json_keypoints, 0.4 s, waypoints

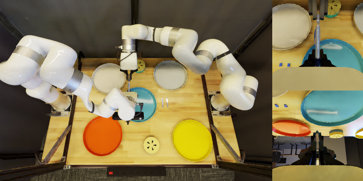R 104 78 182, -79 0 -61, 0 -100 -1, 4. L 28 79 135, 61 0 -79, 0 -100 -1, 10. Camera -306 39 1015, 37 -1 -93, 0 -100 0
{"right": {"points": [198.4, 77.2, 255.9, 103.5, 89.8, 182.5, 103.6, 65.3, 182.3]}, "left": {"points": [-45.7, 78.5, 229.3, 28.0, 64.1, 134.5, 28.0, 93.8, 134.7]}}

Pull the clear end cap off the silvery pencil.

{"right": {"points": [206.9, 77.5, 263.1, 112.2, 87.8, 189.4, 112.2, 67.8, 189.2]}, "left": {"points": [-45.6, 78.6, 229.0, 28.0, 67.2, 134.2, 28.1, 91.1, 134.4]}}
